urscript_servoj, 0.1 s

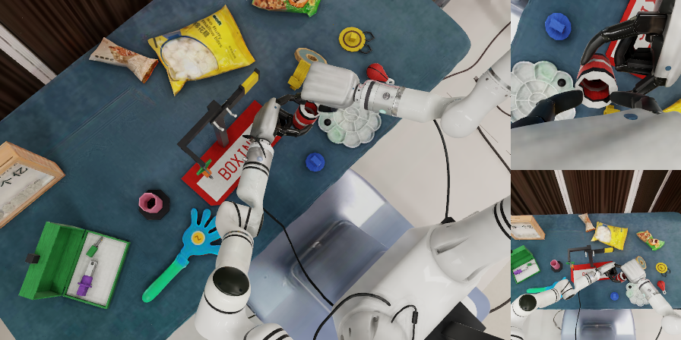R joints 49 -64 10 -123 -39 60 -62, 395 -162 163, 6 15 -99, 86 49 13, 31, tips 1 99 120, -13 127 147, -18 69 92, -34 75 80, -51 77 69. L joints -76 -110 -12 -49 86 30 -66, 393 -147 118, -52 -83 -20, 86 -50 -13, 50, tips 0 92 125, 16 136 147, 20 69 88, 37 74 78, 53 77 69. Camera 256 158 1052, 13 -14 -98, -69 -73 1
servoj([0.8503, -1.1131, 0.1748, -2.1541, -0.6770, 1.0436, -1.0846]) # right
rq_move(180) # right
set_thumb([0.001, 0.099, 0.120]) # right
set_index([-0.013, 0.127, 0.147]) # right
set_middle([-0.018, 0.069, 0.092]) # right
set_ring([-0.034, 0.075, 0.080]) # right
set_little([-0.051, 0.077, 0.069]) # right
servoj([-1.3276, -1.9234, -0.2098, -0.8636, 1.5004, 0.5208, -1.1517]) # left
rq_move(133) # left
set_thumb([0.000, 0.092, 0.125]) # left
set_index([0.016, 0.136, 0.147]) # left
set_middle([0.020, 0.069, 0.088]) # left
set_ring([0.037, 0.074, 0.078]) # left
set_little([0.053, 0.077, 0.069]) # left

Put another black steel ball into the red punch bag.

servoj([0.8505, -1.1103, 0.1745, -2.1537, -0.6845, 1.0389, -1.0790]) # right
rq_move(163) # right
set_thumb([0.001, 0.100, 0.119]) # right
rq_move(255) # left
set_thumb([0.000, 0.091, 0.126]) # left
